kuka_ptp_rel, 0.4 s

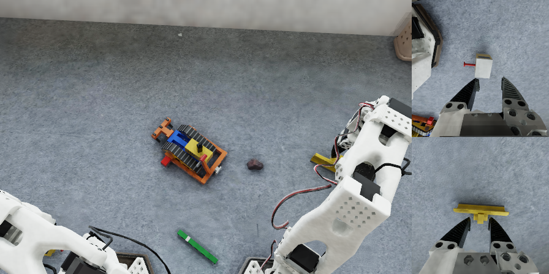R joints 33 29 -19 80 101, 204 -245 46, -1 0 -100, 44 90 -1, 20. L joints -67 -37 47 74 23, 59 243 69, 4 7 -100, 10 99 7, 33. Camera -2 0 553, 41 -1 -91, 3 -100 3

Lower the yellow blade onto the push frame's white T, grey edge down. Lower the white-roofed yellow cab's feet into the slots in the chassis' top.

R: GRIP(19.0)
L: PTP_REL {A1 -0.05, A2 -0.29, A3 -0.20, A4 -0.04, A5 -0.02}
L: GRIP(33.1)
